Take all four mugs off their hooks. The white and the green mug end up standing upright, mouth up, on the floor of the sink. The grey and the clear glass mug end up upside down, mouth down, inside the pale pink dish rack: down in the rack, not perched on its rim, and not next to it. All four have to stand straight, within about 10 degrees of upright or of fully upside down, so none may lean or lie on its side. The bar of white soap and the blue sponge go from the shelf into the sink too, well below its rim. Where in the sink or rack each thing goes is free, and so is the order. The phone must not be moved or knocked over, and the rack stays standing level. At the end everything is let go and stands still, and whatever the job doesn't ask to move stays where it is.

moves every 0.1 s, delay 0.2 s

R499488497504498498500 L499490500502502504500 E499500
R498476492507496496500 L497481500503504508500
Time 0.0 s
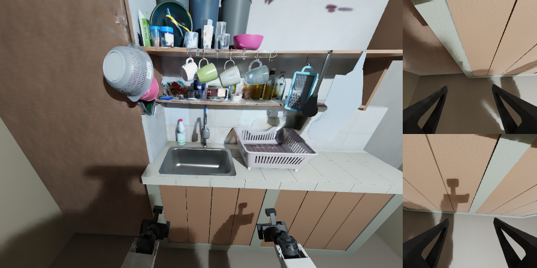C527 R590691360509561579599486500089e582659208 L447691362493563577599515497090e452660211 E500527

R498462487512493493500 L495468501504506513500
R500458482513492491500 L490462501505506516500
R500455480514491490500 L489459501506507517500
R499453481514491490500 L491460500506508517500
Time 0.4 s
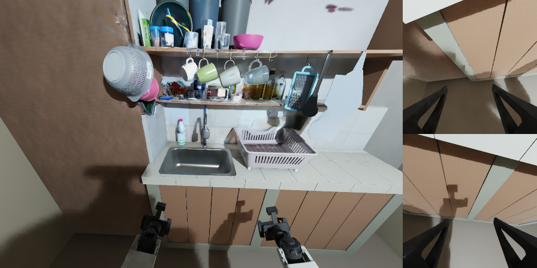C527 R589679358507550586598480504089e585659203 L448682363491557581596527492090e446659211 E500527

R498453481514491490500 L491460499505508518500
R497453481514491490500 L490460500505507518500
R497453481514491490500 L491459501505507517500e464488503
R497454481514491490500 L492459501505508517500
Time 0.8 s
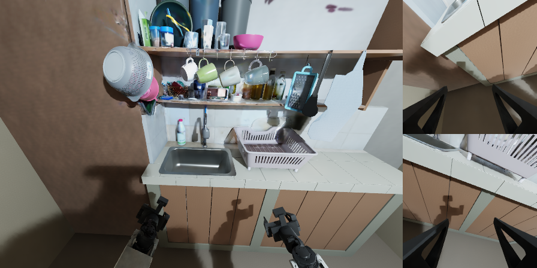C527 R589659352503530595593465508089e595656193 L446666363487547587585551486090e432656210 E500527

R498453482514491490500 L492457502506508517500
R498453482514491490500 L492457502506508518500
R497453482515491490500 L490456503506507518500e464482508
R496453482515491490500 L492456503506507518500e466481508
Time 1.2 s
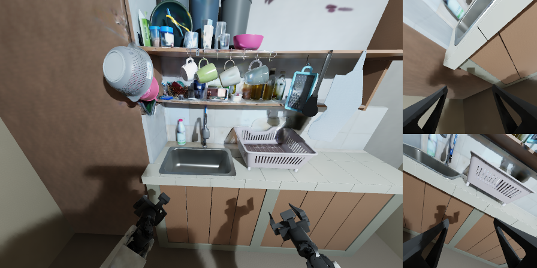C527 R587639346494510599587451510089e605651185 L445651363487537592569571482090e418651212 E500527

R496454482514491490500 L494457502506507517500
R496453482514491490500 L495457502506508517500
R496452482514492490500 L492456503506508518500
R495453482514492490500 L492455503506508518500e467475508
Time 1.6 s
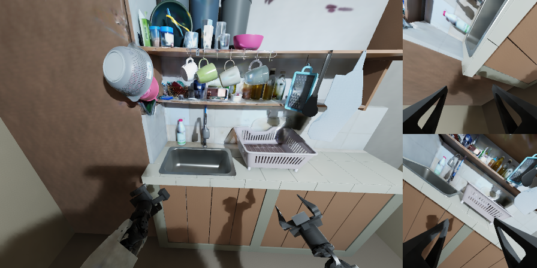C527 R586619339482490598579439508089e615646181 L443635364489525596547586483090e405643215 E500527

R495453482514491490500 L493451504506507518500e470474510
R496453483514491489500 L494449504506506517500
R495453483514491489500 L496443508505506516500
R494453483515491490500 L494437512504504515500
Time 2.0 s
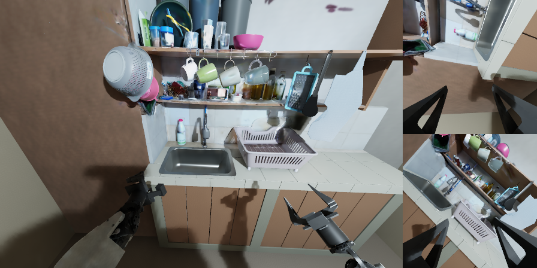C527 R586599333470473591569428502089e624641180 L441618365494515599523596487090e392633219 E500527

R494453483515491490500 L495433515503501511494e484475534
R495453484514491490500 L497432517503499509494e493480537
R494452484514491489500 L500436518501497505491
R494451483515491490500 L501437520499496503495
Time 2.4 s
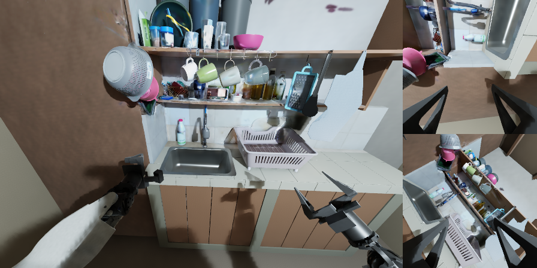C527 R585579326455460580559420493089e632636183 L440596369496511599503599490085e383622230 E500527

R494452484515491490500 L500431523499493501492e509481557
R495453485514492491500 L498421527499491500494e516480567
R495459487512493492500 L499416530498490499491e522477575
R496478492507496495500 L502434523498492498495e523486561
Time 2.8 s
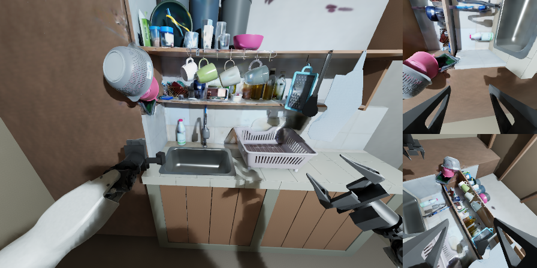C527 R583560320441451564550415482089e640632189 L441580374493512599499599488075e383617243 E500527

R496482493506496495500 L503428525497491498500e527480567
R497487495504497496500 L502433522498492497500e528482561
R498488496503498497500 L502442519499493497500e527485552
R499493498502499498500 L502452515500495497500e526490542
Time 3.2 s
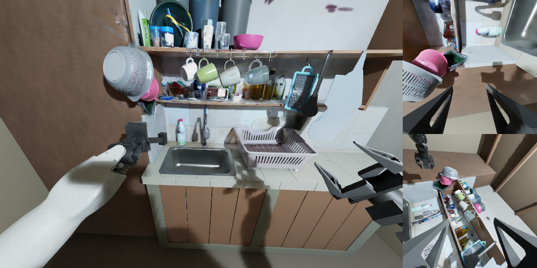C527 R582549316433449555545414475089e644629194 L442564381485515598500599485068e389613258 E500527

R499496498 L503466510500497498500e523496530
R499497498501499499500 L503481506
L500495503
L498498503498499499495e513507506
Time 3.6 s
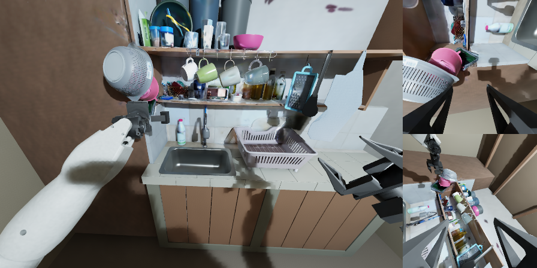C527 R582546315432449552544414473089e646628196 L443548385479514597502599486068e397610272 E500527

L498496502498499499495e517509508
L501493503
L502496503499499498500
L499496504
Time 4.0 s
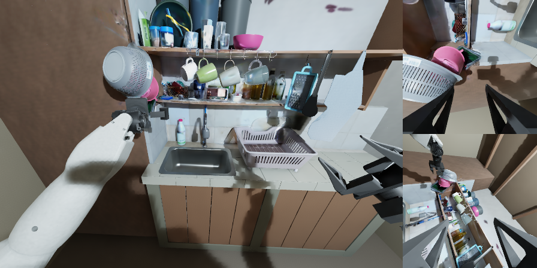C527 R582545315432449552544414473089e646627196 L442545386478515596502599485063e402612275 E500527

L498494502e511504506
L498495500e510506504
hold
L501506501
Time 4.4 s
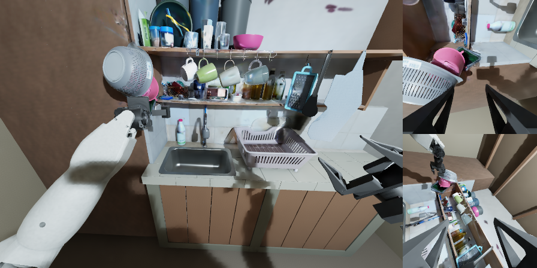C527 R582545315431449552543414473089e646627196 L442544387477515596503599485063e404612277 E500527

L498504500
L498503500
L499502500
hold
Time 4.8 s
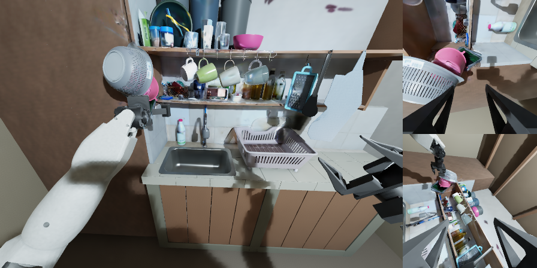C527 R582545315431449552543414473089e646627196 L443544387477516596503599485063e406613277 E500527

B505498499
B509496499
B514494500
B517492500
B518492500
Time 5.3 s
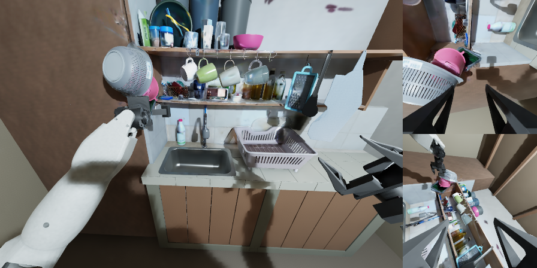C527 R582545315431449552543414473089e646627197 L443544388477516596503599484063e406613278 E500527

B518492500
B518492500
B518492500
B519491500
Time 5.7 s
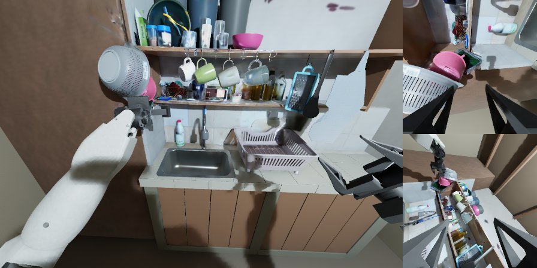C526 R581542322431449551543414473089e646624204 L442541394477516596503599484063e405610284 E500527

B519491499
B519491499
B519491500
B518492500
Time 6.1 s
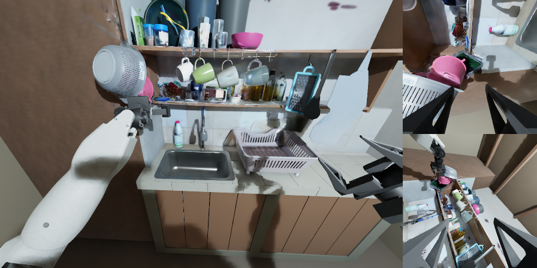C525 R577543325432449553543414472089e639625205 L439542399479516596503599484063e401611289 E500527

B518492500
B518492500
B518492500
B518492500
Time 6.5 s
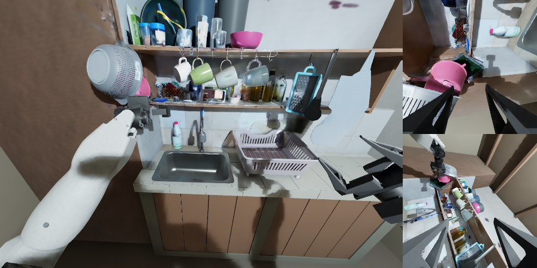C526 R579546319431449551543414473089e643628200 L440545391477516596503599484063e403614280 E500527

B519491499
B519491499
B519491500
B519491500
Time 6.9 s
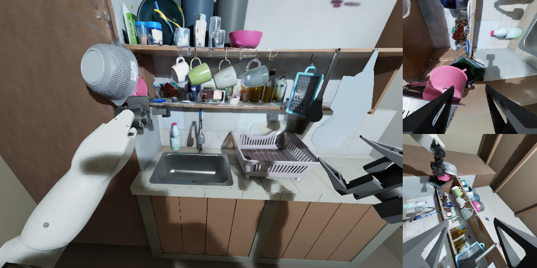C526 R580544321432449552543414472089e644626202 L441543394478516596503599484063e404612284 E500527

B518492500
B518492500
B518492500
B518492500
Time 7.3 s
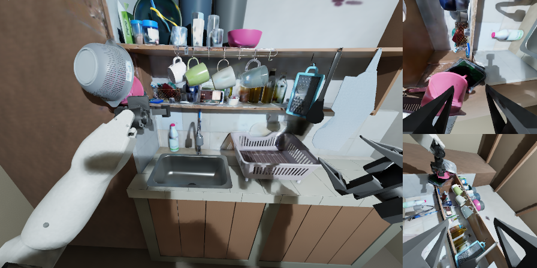C527 R583544322431449552543414472089e646626203 L444543395478516596503599484063e407612285 E500527

B518492500
B519492500
B519491499
B519491499
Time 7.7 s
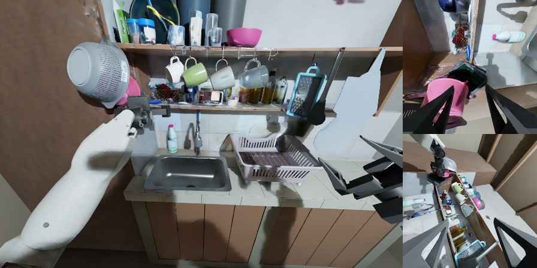C526 R579544321432449552543414472089e643626202 L441543394478516596503599484063e404612284 E500527

B519491500
B518491500
B518492500
B518492500
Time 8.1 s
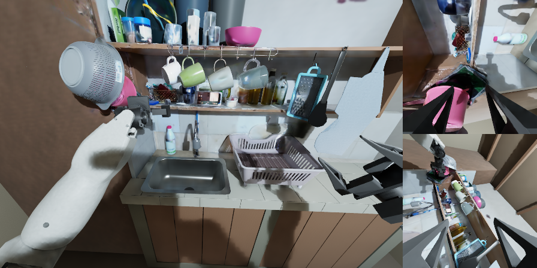C526 R578540320431449551543414473089e643622201 L439539391477516596503599484063e403608281 E500527

B518492500
B518492500
B519492499
B519492499
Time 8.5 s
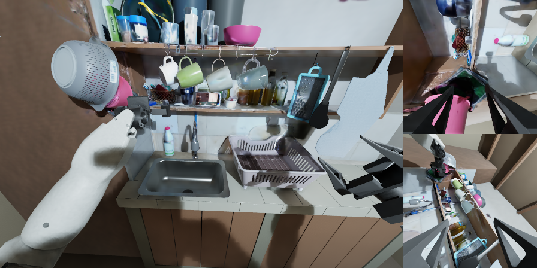C525 R579543322432449552543414472089e643625203 L440542395478516596503599484063e403611285 E500527

B519491500
B518491500
B518491500
B518492500
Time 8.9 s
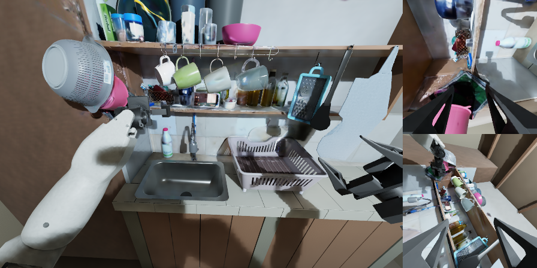C526 R581542322431449551543414473089e646624203 L442541394477516596503599484063e406610283 E500527

B518492500
B519492500
B519492499
B519491499
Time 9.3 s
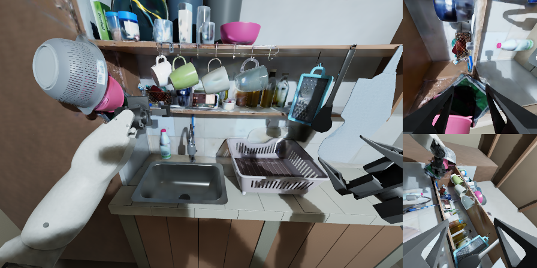C527 R586546321431449552543414473089e651628202 L448545393477516596503599484063e411614283 E500527

B518491500
B518491500
B518492500
B518492500
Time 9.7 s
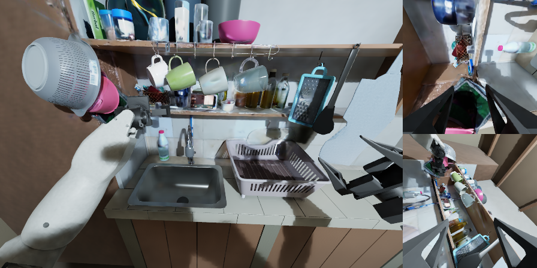C527 R580546319432449552543414472089e644628200 L442545392478516596503599484063e405614282 E500527

B519492499
B519492500
B519491500
B519491500
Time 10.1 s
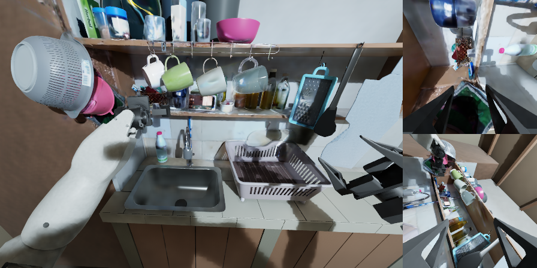C526 R581543323431449552543414473089e645625204 L442542396478516596503599484063e405610286 E500527

B518491500
B518492499
B514494500
B509496500
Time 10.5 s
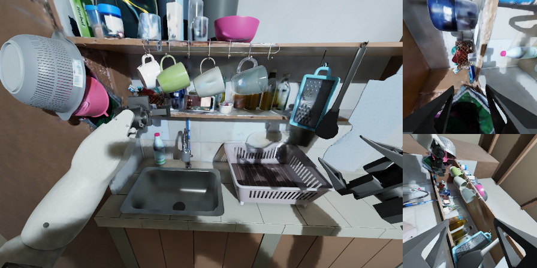C526 R579543320431449552543414473089e643625201 L440542392477516596503599484063e403611282 E500527

B505498500
hold
hold
hold
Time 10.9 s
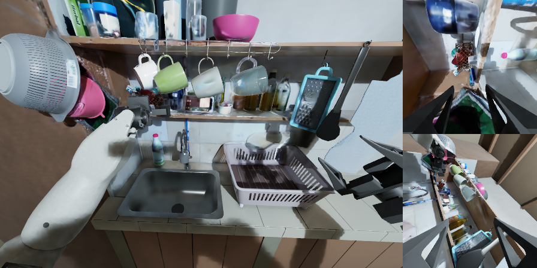C526 R580543320431449552543414473089e644625201 L442542393478516596503599484063e405611283 E500527

L491504507501500500500
L482508515502499501500
L475514520
L475518521500498501500e507511495
L475516521501498501500e508511496
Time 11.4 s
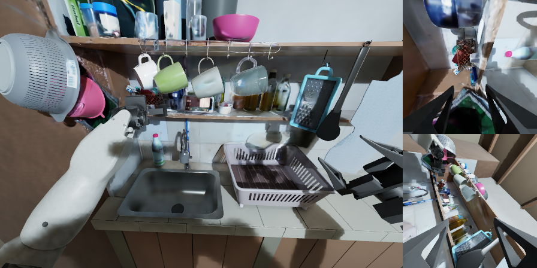C526 R580543320431449552543414473089e644625201 L437543397477514596503599487063e405612282 E500527

L476515521
L479517521501499500500
L476517521502499500500
L476515523
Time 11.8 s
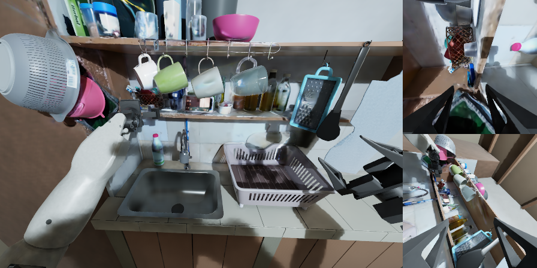C526 R580543320431449552543414473089e644625201 L427548405474512596502599488063e406615281 E500527

L480516525500499500500
L485512528
L490509530
L495507522
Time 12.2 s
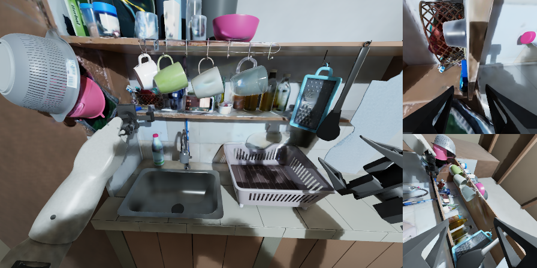C526 R580543320431449552543414473089e644625201 L417555414473510596502599490063e407616281 E500527

L499509514
L503514506
L503519503
L503515501
